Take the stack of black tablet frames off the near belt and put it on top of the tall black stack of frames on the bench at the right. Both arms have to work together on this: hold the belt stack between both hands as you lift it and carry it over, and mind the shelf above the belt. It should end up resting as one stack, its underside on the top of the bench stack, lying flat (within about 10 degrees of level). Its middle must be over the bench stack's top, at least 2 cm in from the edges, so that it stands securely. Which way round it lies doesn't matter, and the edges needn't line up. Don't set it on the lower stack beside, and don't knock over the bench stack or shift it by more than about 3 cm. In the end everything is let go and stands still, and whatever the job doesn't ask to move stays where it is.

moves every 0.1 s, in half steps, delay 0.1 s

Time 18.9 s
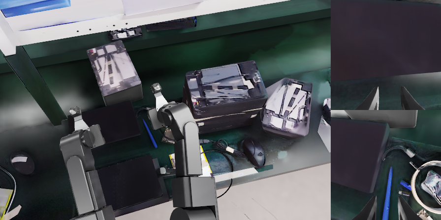C560 R488722374454578542583522551022e528710282 L441722355509584554594474524023e452713258

B520500500
B520500500
B521501500
B521501500
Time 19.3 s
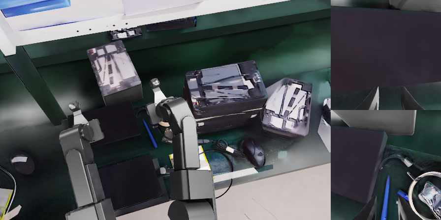C560 R486722380454578542583522551022e526710287 L440722361509584554594474524023e451713263

B521501500
B520501500
B520501500
B520500500
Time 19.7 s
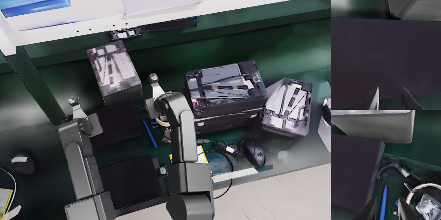C560 R485722384454578542583522551022e525710292 L439722365509584554594474524023e450713268

B520500500
B520500500
B521501500
B521501500
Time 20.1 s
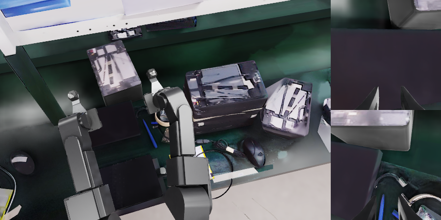C560 R484722389454578542583522551022e524710296 L438722370509584554594474524023e448713272

B521501500
B521501500
B520501500
B520500500
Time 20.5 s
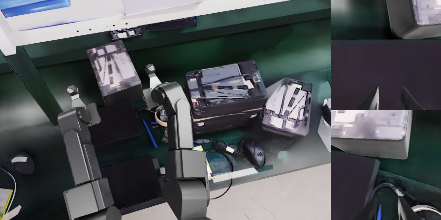C560 R482722394454578542583522551022e522710301 L436722374509584554594474524023e447713277

B520500500
B520500500
B520500500
B520501500
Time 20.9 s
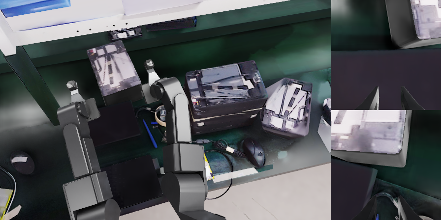C560 R481722398454578542583522551022e521710306 L435722379509584554594474524023e446713282

B520501500
B521501500
B521501500
B521500500
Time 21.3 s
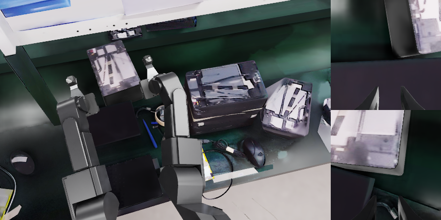C560 R480722403454578542583522551022e520710310 L434722384509584554594474524023e445713286

B521500500
B520500500
B520500500
B520501500
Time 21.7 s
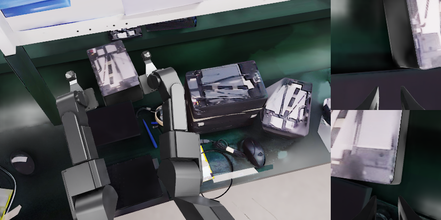C560 R479722408454578542583522551022e518710315 L432722389509584554594474524023e443713291

B520501500
B520501500
B520501500
B521500500
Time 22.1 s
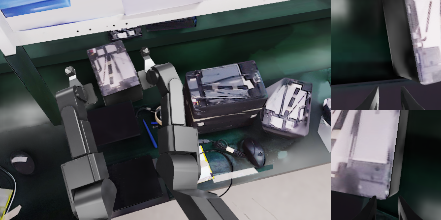C560 R477722413454578542583522551022e517710320 L431722394509584554594474524023e442713296

B521500500
B521500500
B521501500
B520501500
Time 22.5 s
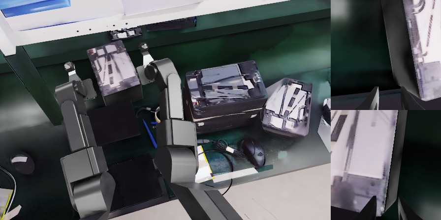C560 R476722417454578542583522551022e516710325 L430722398509584554594474524023e441713301

B520501500
B520501500
B520500500
B520500500
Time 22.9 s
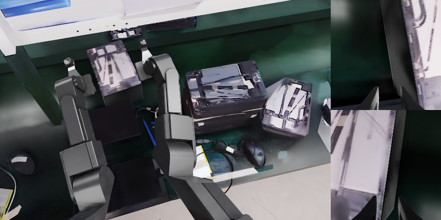C560 R475722422454578542583522551022e515710330 L428722403509584554594474524023e439713306

B520500500
B521500500
B521501500
B521501500
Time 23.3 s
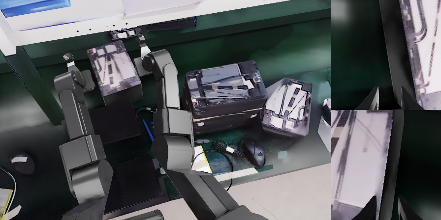C560 R473722427454578542583522551022e513710334 L427722408509584554594474524023e438713310

B521501500
B520501500
B520500500
B520500500
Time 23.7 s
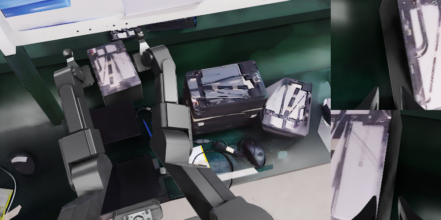C560 R472722432454578542583522551022e512710340 L426722413509584554594474524023e437713316

B520500500
B520500499
B520501500
B521501500
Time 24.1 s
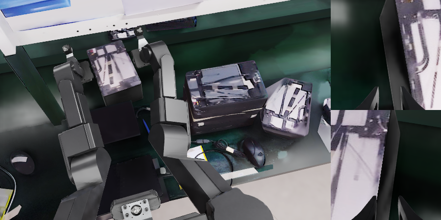C560 R471722437454578542583522551022e510710345 L424722418509584554594474524023e435713321

B521501500
B516501500
B511501500
B506501500
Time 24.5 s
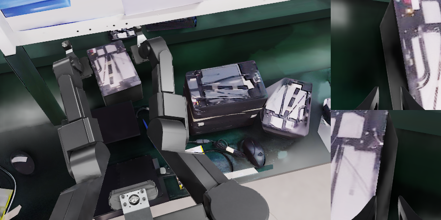C560 R469722442454578542583522551022e509710348 L423722422509584554594474524023e434713324

hold
hold
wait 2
L503506497497502495500e502500501
L507520492494506484500e504500499
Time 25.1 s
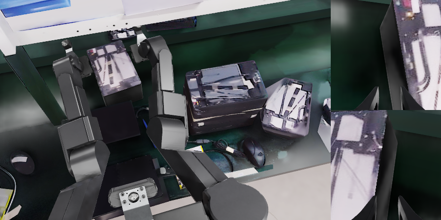C560 R469722442454578542583522551022e509710349 L423722423510584554594474524023e434713325

L511526491493508479500e506502500
L509518496495504488500e504500501
L508504502
L508496502
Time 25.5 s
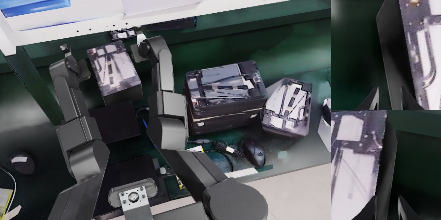C560 R469722442454578542583522551022e509710349 L423726421518584551592467522023e434714325

L508496502
L508496502
L507494504
L508496502
L506498502
L504500501
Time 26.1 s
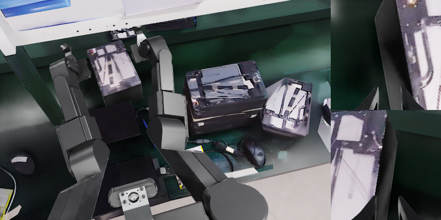C560 R469722442454578542583522551022e509710349 L424725421519584551592467522023e434714325

hold
R502506501496498501500
R504512501491498504500
R506518502489496503500
R511514505491496504500
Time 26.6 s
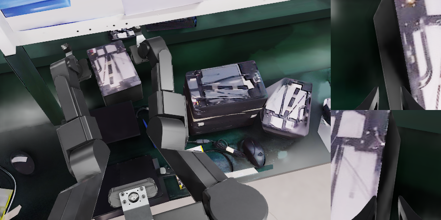C560 R468724441452579537581525552022e510710350 L424726421519584551592466521023e435714325

R521512508491498504500
R521512508491498504500
R517508507493500502500e529492515
R513500506e524494511
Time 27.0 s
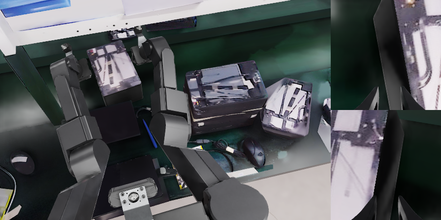C560 R468726441448579532579531552022e512709351 L424726422519584551592466521023e435714325

R519504507502500492500
R513506506
R513504504
R513504504
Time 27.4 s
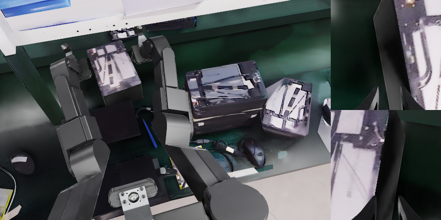C560 R469726441448579532579531553022e513708352 L424726422519584551592466521023e435714325

R512504503
R508502502
hold
hold
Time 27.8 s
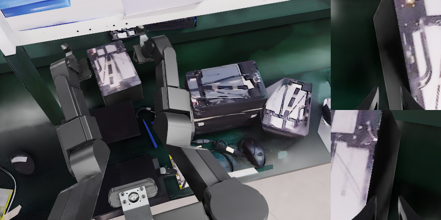C560 R470726442449580533580530552022e514708352 L424726422519584551592466521023e435714325

hold
R500516500e502512501 L500514500e500514500
R500530500e501526502 L500528500e500528500
R500542500e500540500 L501542498e500542500
R500552500e500550500 L501554498e500554500
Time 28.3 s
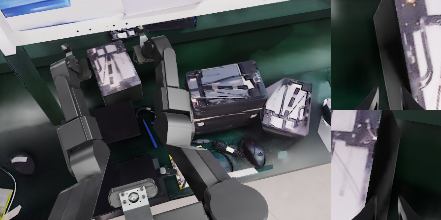C560 R470727442450580532580529552022e514709353 L424726422519584551592466521023e435714325

R500548500e500548500 L498550499e500550500
R500544500e500542500 L498546499e500546500
R500540500e500538500 L499542498e500542500
R500536500e500534500 L501538498e500536500
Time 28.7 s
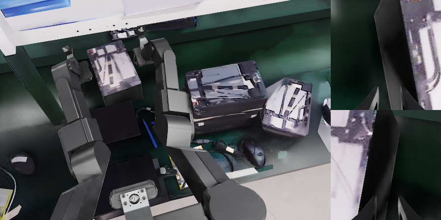C560 R470730442450580532580529553022e514712353 L424729422519584551592466521023e435717325

R502532501e500530500 L500532500e500532500
R500528500e500526500 L499530498e500528500
R500522500e500522500 L499526498e500524500
R500520500e500518500 L499522498e500520500
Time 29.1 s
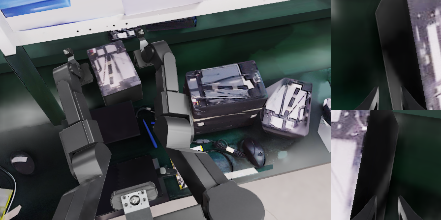C560 R470733442449580532580529553022e514715353 L424732422519584551592466521023e435720325

R502514499e500516500 L499516498e500516500
R504512499e500516500 L499516498e500516500
R504514499e500518500 L499518498e500518500
R504514501e500518500 L499520498e500520500
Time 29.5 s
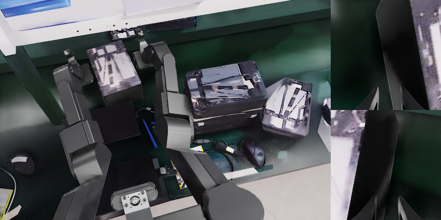C560 R470734442449580532580529553022e514716353 L424733422519584551592466521023e435721325

R504514501e500518500 L499518496e500520500
R502514499e499518502 L499516498e500520500
R502514501e500518500 L498518499e500520500
R503512503e500516500 L498516499e500520500
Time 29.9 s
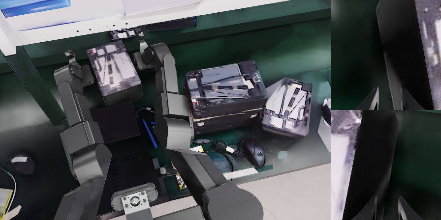C560 R470736442449580532580529553022e514717353 L425735422519584550592466521023e435722325

R504508501e499514502 L497514497e500516500
R502508501e499514502 L499512498e500516500
R502512499e500516500 L499512498e500516500
R504510501e500514500 L499514498e500518500
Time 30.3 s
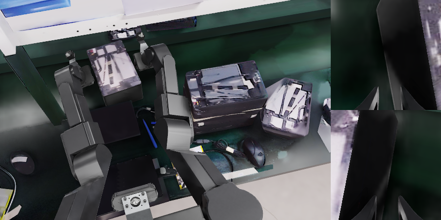C560 R470737442449580532580529553022e515718353 L425736422519584551592466521023e435723325

R504508501e499512502 L499512498e500514500
R502506501e499510502 L497508497e500512500
R504504501e499510502 L497508497e500512500
R502506499e499510502 L497508497e500512500
R502506499 L497506497
R502506499 L497508497
R502504501 L497506497
